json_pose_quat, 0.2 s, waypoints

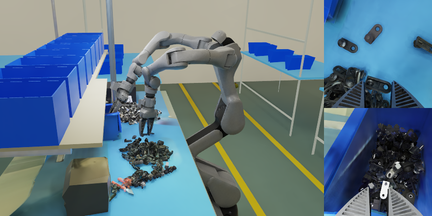R 683 -29 143, 51 26 -82, 34 -94 -9, 30. L 473 108 62, 14 3 -99, -87 -48 -14, 45. Camera 548 1782 841, -10 -93 -34, -99 11 0
{"right": {"position": [0.683, -0.029, 0.143], "rotation": [0.092, -0.942, -0.151, -0.286], "gripper": 0.030}, "left": {"position": [0.473, 0.108, 0.062], "rotation": [0.051, -0.858, 0.509, -0.053], "gripper": 0.045}}

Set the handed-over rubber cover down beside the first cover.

{"right": {"position": [0.682, -0.029, 0.141], "rotation": [0.089, -0.942, -0.153, -0.286], "gripper": 0.032}, "left": {"position": [0.470, 0.107, 0.063], "rotation": [0.050, -0.857, 0.511, -0.050], "gripper": 0.034}}
